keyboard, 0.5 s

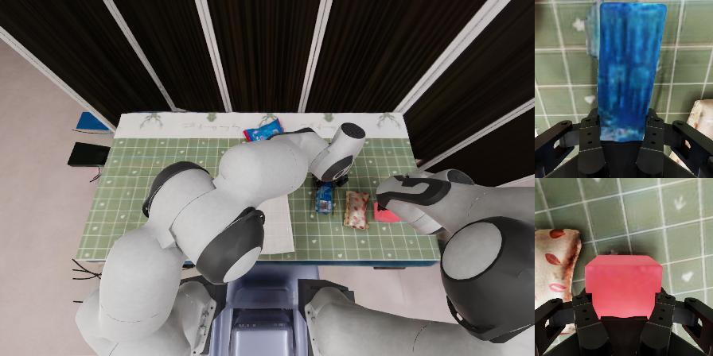R 480 806 182, 0 100 0, 98 0 -19, 56. L 236 803 276, 0 99 -17, 100 0 -2, 42. Camera 855, 0 93 37, 100 0 0

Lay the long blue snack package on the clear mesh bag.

R> x40 L> a59 s24 q1 x40
